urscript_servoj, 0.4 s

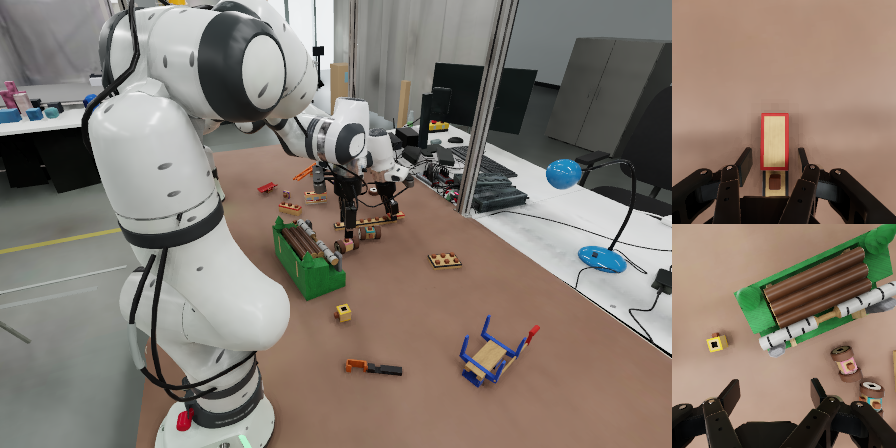R joints -125 4 166 -134 0 130 -124, 366 -204 200, -2 0 -100, 25 97 -1, 84. L joints -49 61 18 -65 -10 137 -27, 676 63 31, 25 -3 -97, -12 -99 0, 56. Camera 53 -936 716, 30 79 -53, 93 -36 0
servoj([-2.1748, 0.0783, 2.8903, -2.3466, -0.0002, 2.2604, -2.1664]) # right
rq_move(9) # right
servoj([-0.8518, 1.0698, 0.3185, -1.1374, -0.1812, 2.3885, -0.4699]) # left
rq_move(92) # left

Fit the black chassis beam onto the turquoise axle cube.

servoj([-2.1748, 0.0783, 2.8914, -2.3466, -0.0001, 2.2604, -2.1664]) # right
rq_move(12) # right
servoj([-0.8505, 1.0709, 0.3161, -1.1355, -0.1812, 2.3925, -0.4699]) # left
rq_move(209) # left
